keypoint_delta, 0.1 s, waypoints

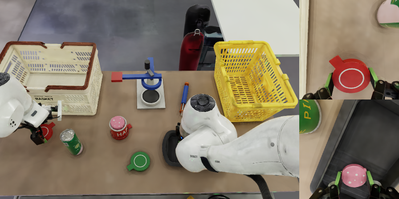R 156 849 342, 0 100 0, 45 0 -90, 55. L -418 821 394, 0 100 0, 35 0 -94, 77. Camera 864, 1 82 57, 100 -2 0

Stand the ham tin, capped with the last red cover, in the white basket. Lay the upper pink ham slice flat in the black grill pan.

R500500500518500464482500536 L500501500485500537513500462
